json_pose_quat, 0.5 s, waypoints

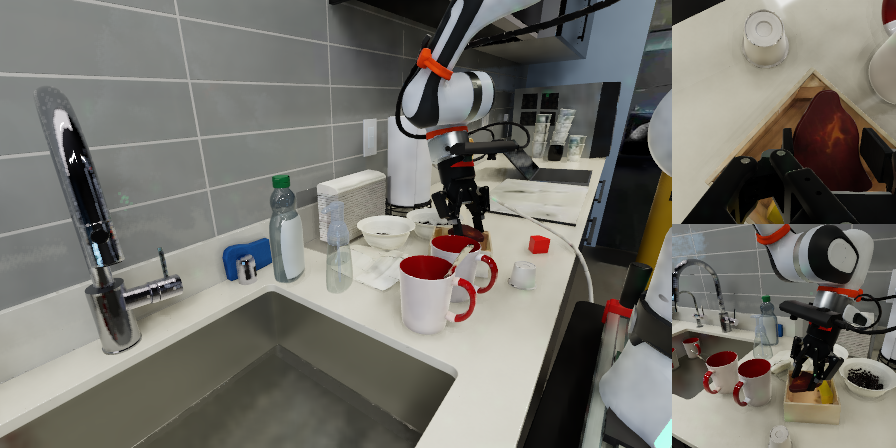R 336 -224 253, -38 23 -90, 45 89 3, 55. Camera 94 462 519, 64 -69 -33, -74 -67 -4
{"arm": {"position": [0.336, -0.224, 0.253], "rotation": [0.219, -0.223, -0.947, -0.068], "gripper": 0.055}}

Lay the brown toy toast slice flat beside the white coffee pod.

{"arm": {"position": [0.242, -0.298, 0.248], "rotation": [0.217, 0.037, -0.975, -0.005], "gripper": 0.015}}
